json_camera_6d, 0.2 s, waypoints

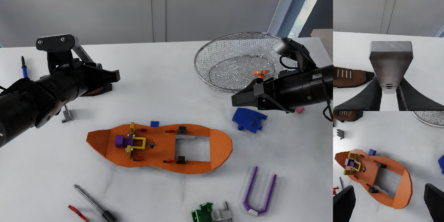R 175 -19 567, -63 18 75, 77 8 63, 83. L -163 -93 616, 17 -38 91, 98 -3 -20, 18. Camera 643, 0 -56 -83
{"right": {"position": [0.175, -0.019, 0.567], "rotation": [-0.055, -0.981, 0.184, 0.771, 0.075, 0.632], "gripper": 0.083}, "left": {"position": [-0.163, -0.093, 0.616], "rotation": [-0.106, -0.924, -0.366, 0.979, -0.032, -0.202], "gripper": 0.018}}

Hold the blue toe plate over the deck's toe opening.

{"right": {"position": [0.185, -0.018, 0.578], "rotation": [-0.096, -0.983, 0.159, 0.787, 0.023, 0.617], "gripper": 0.084}, "left": {"position": [-0.164, -0.102, 0.604], "rotation": [-0.150, -0.912, -0.382, 0.972, -0.065, -0.228], "gripper": 0.000}}
